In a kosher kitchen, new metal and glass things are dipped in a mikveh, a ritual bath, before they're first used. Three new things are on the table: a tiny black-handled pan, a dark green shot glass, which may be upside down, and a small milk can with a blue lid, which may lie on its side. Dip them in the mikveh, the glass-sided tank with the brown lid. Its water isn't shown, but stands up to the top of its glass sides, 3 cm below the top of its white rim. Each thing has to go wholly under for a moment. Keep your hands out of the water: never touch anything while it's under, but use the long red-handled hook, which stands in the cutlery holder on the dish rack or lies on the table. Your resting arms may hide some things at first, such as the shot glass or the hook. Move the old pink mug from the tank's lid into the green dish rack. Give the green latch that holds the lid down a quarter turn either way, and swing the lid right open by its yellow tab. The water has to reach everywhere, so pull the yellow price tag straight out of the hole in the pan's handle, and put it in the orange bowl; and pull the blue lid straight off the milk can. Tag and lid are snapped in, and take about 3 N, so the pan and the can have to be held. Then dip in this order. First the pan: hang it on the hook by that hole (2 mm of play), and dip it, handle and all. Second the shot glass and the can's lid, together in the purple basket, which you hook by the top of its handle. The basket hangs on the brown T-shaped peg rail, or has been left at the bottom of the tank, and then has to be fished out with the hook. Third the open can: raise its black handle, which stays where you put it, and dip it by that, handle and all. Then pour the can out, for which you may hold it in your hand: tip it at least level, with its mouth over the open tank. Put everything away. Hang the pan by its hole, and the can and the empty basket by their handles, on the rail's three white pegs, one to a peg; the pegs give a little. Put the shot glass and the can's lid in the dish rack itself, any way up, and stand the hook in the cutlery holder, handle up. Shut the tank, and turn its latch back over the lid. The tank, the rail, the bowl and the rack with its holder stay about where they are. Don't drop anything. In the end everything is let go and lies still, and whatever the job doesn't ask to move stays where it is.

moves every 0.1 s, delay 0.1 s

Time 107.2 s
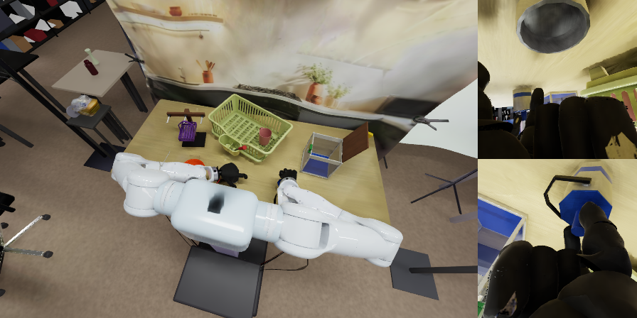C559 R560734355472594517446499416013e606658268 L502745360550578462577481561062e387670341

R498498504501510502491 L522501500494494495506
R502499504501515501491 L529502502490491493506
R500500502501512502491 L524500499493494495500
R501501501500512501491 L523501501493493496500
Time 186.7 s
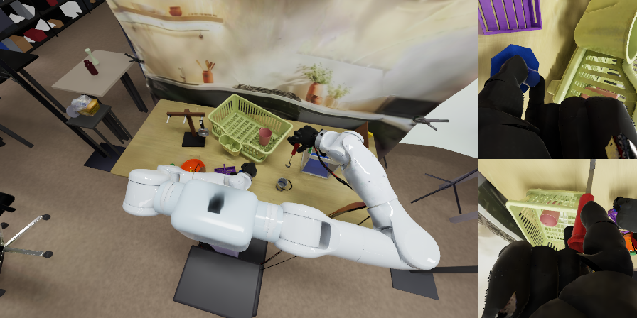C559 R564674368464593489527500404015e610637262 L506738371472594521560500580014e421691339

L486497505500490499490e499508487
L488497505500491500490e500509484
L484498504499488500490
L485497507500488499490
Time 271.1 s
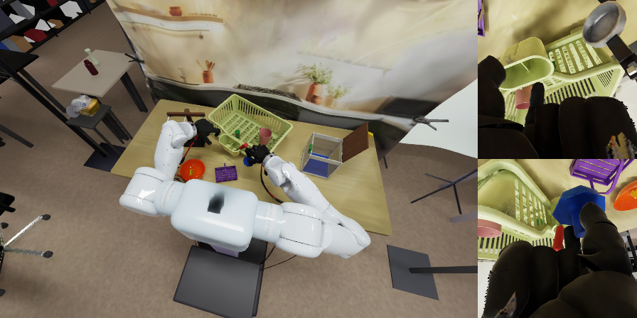C559 R514701372429570503499503400014e595676274 L465701402537591480548500588045e412699313

R520462521509494496490
R518471520508494496490
R518475519509493495490
R519476521510492493490
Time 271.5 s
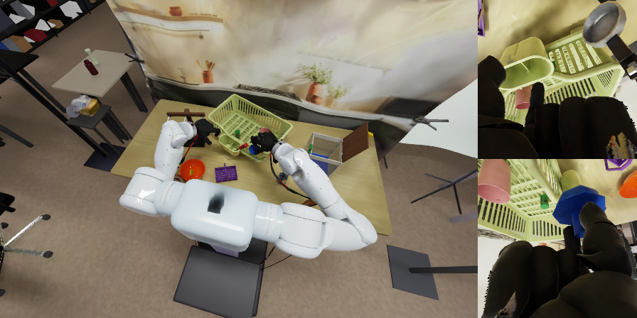C559 R520687380432573503509513401014e599671279 L465701402537591480548500588045e412699313

R519477523511491492490
R520477524512490492490
R518482524511491492490
R516485523509492492490
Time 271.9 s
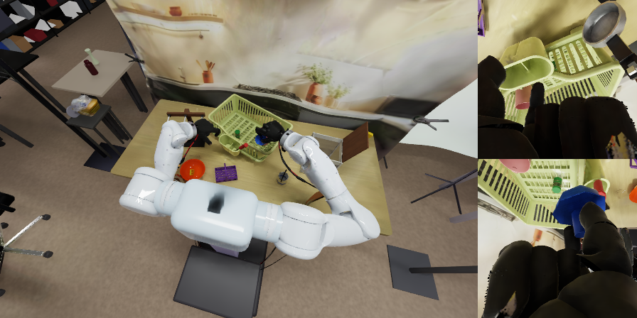C559 R528679388440580505526526407014e600667284 L465701402537591480548500588045e412699313

R510491521507492493490
R507495521507493493490
R501505524504493493490
R497511526503493492490
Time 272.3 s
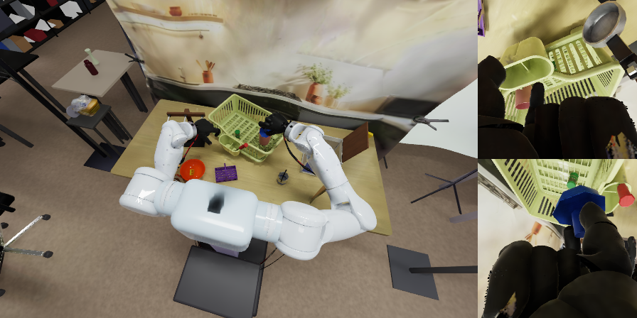C559 R532677397449586507540531414014e599667291 L465701402537591480548500588045e412699313

R492519524500496493490
R488524520497498495490
R487523515497498496490
R486523514497499497490e483510518
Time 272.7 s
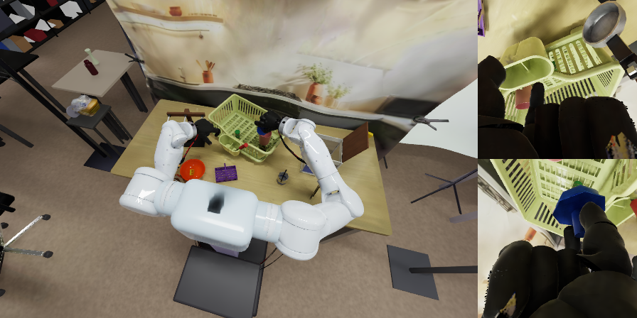C559 R529686406457590503547526416014e593669301 L465701402537591480548500588045e412699313

R485526514496499496490e481510518
R483528514495499496490
R490516509497500498490
R490516509498500498490
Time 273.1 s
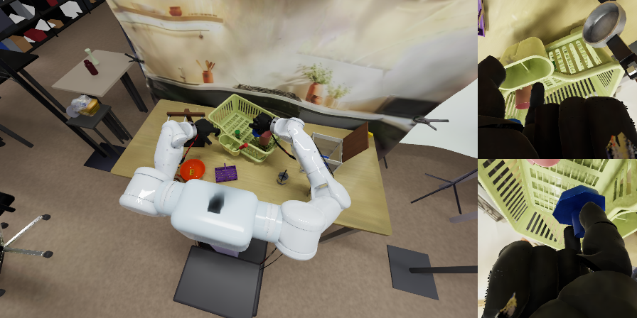C559 R523697412462592497549517415014e585672309 L465701402537591480548500588045e412699313

R488523514497500497490
R483528515496499497490
R490516509497499498490
R490516509497500498490
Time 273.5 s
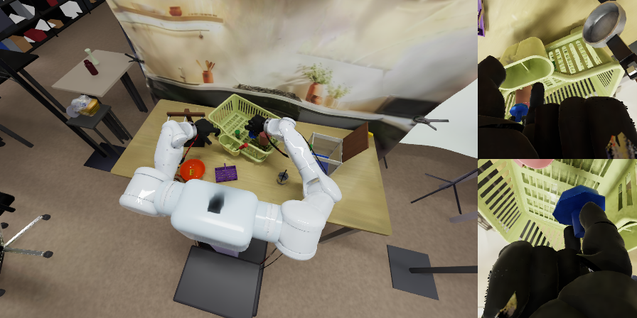C559 R519706416466594493550512414014e580673315 L465701402537591480548500588045e412699313

R487522514497500496490
R483527514496499496490
R490516509497499498490
R492518508498500498490
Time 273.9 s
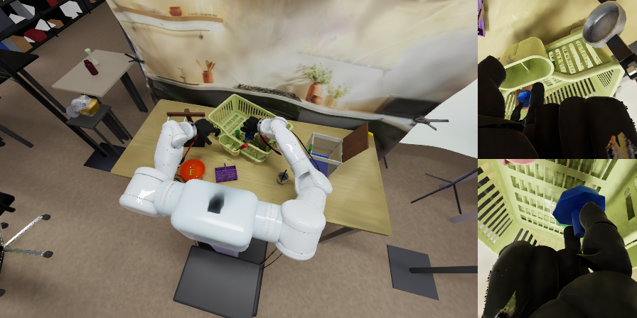C559 R514716421471595487551504414014e572673321 L465701402537591480548500588045e412699313

R491523511498500498490
R489522508497499498490
R496518505
R498516503
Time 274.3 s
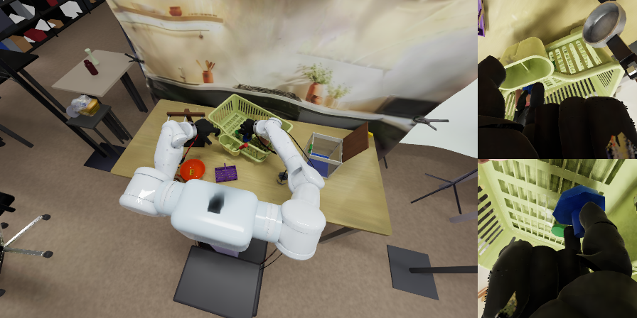C559 R511725424473595484552500414014e567673325 L465701402537591480548500588045e412699313

R499515501
R498508500
R499506500
R499506501
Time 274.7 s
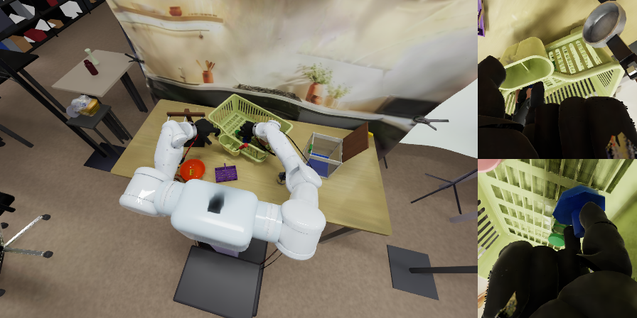C559 R511729424474595484551500414014e565673325 L465701402537591480548500588045e412699313

R499507500
R498506500
R498506500
R498507500
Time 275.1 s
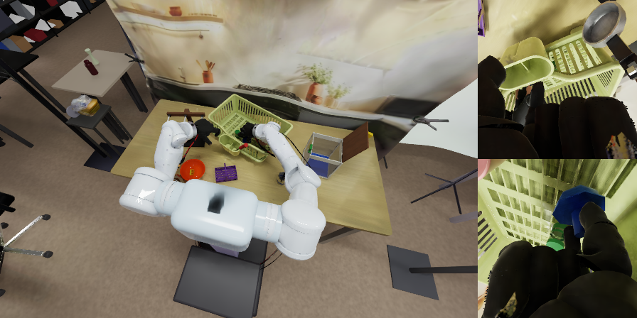C559 R511732424474595484551500414014e564673326 L465701402537591480548500588045e412699313

R499505500
R499502500500500500520
R498499501501500500520
R498499501501500500512
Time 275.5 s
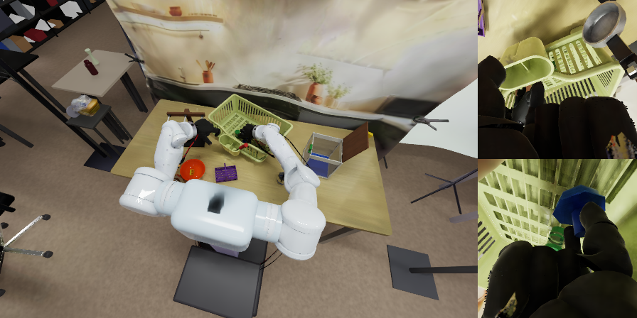C559 R511735424474595484551500414025e563674326 L465701402537591480548500588045e412699313

R498499500
R498498500
R498498500
hold
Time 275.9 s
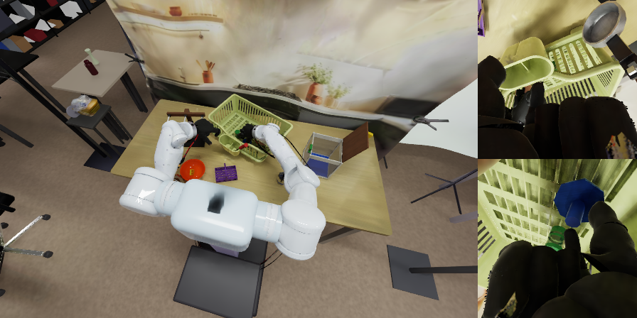C559 R510734424474595485552500414027e564674325 L465701402537591480548500588045e412699312

hold
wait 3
R501486500 L505507490501508501495
R501473500 L511513481502516502495
R501463501501501502500 L513518477502518502500
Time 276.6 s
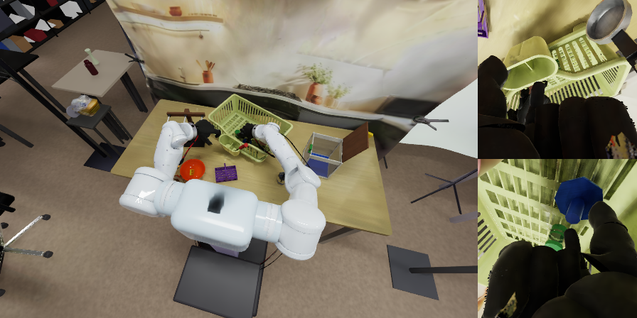C559 R511730424474595484551499414027e565674325 L467703398534592478558498581040e409698311

R502461501502503503500 L512518477502518502500e473490494
R507462499504506505500 L510517479502516502500e468487498
R509464497505508507500 L508516482502514503500
R510470495504508507500 L508514484501512503500
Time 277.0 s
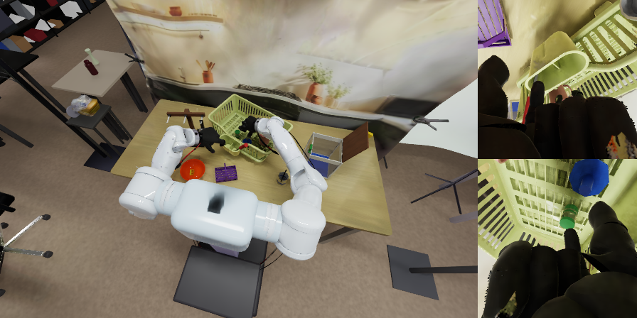C559 R513716424468594490545505411027e570674322 L471708391527593475574497567040e401695310

R509469495504509508500 L508513484501512502500e480488504
R511467495505510508500 L509513484501512501500e475485506
R511469495505508507500 L507514484501512503500
R511470492504509509505 L509514482501514502500
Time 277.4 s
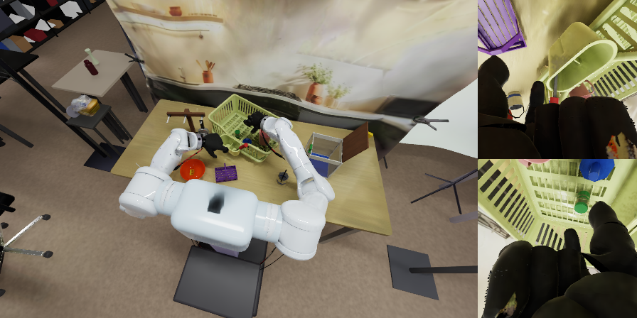C559 R518703422458591501531515406027e577676315 L475713385520594473585497553040e395692311

R514470489504512510505 L511514481502515502500e486489509
R510480490504508507500 L508511487501510501500e482485511
R510485485504509507506e505513476 L507512485502512502494
R515485479504513510506e506516466 L510515481503516502494
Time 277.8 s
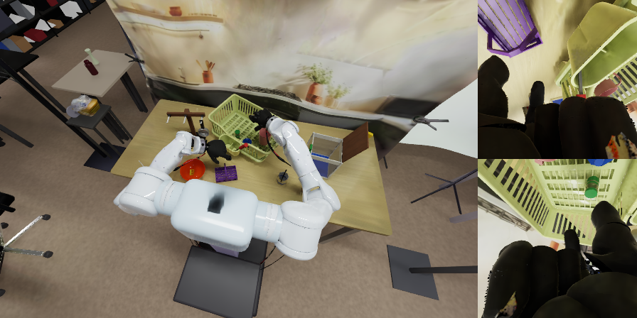C559 R524692418447584515512524404033e581680304 L479718377512596473594498534036e390687315

R518491472504514511509 L513516477502518502500e493490516
R517498468504513511508 L514516478502517502500e490486521
R509502478502508507500 L507511487502511503500
R508506478501507506509 L503504495500504501500
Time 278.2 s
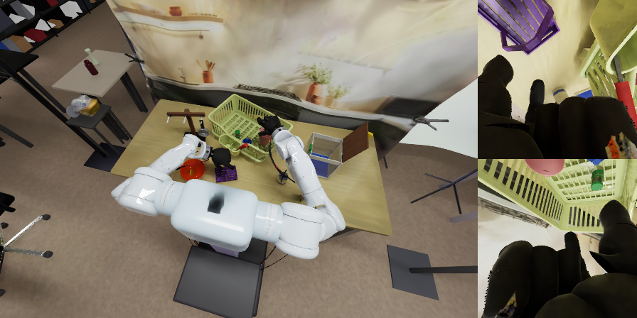C559 R530690408440575528491529405041e584685288 L483724369504597475599500512034e387684319

R512508473502509508509 Le491488511
R512512471501509507505 Le487484513
R511513471501509507509 L498501500
R512512470502510508509
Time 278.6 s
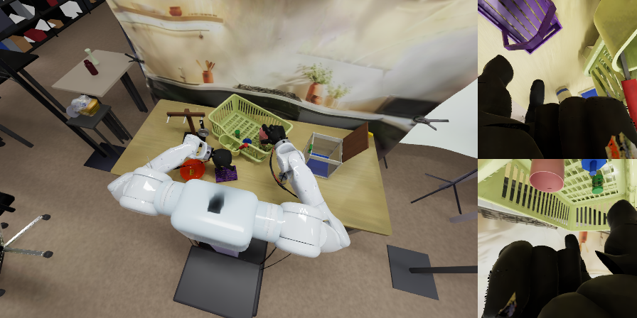C559 R535693397437567540475531408053e584686274 L483724369503597474599500511034e385680323

R512514470501509508505 Le491485511
R512515470501509508509 Le488480514
R514516469501511508508 L498501500
R512516471500510507500
